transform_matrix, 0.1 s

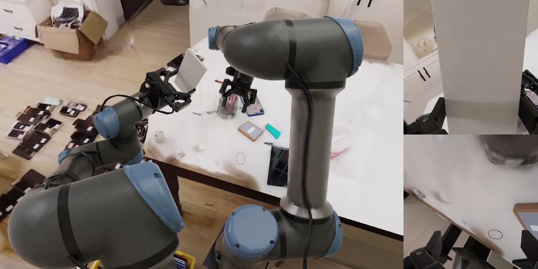R 253 -664 88, -9 72 -69, -71 -53 -46, 88. L 384 -547 262, -17 -98 -13, -88 22 -42, 80. Camera -10 -6 818, 33 -53 -78, -85 -52 -1
right matrix: 0.695 -0.713 -0.088 0.253 -0.449 -0.527 0.722 -0.664 -0.561 -0.463 -0.687 0.088; gripper: 0.088
left matrix: -0.438 -0.882 -0.175 0.384 -0.045 0.216 -0.975 -0.547 0.898 -0.420 -0.134 0.262; gripper: 0.080

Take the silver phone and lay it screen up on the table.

right matrix: 0.712 -0.698 -0.076 0.242 -0.553 -0.624 0.552 -0.704 -0.433 -0.351 -0.830 0.065
left matrix: -0.439 -0.882 -0.175 0.384 -0.045 0.216 -0.975 -0.547 0.898 -0.420 -0.134 0.262; gripper: 0.040
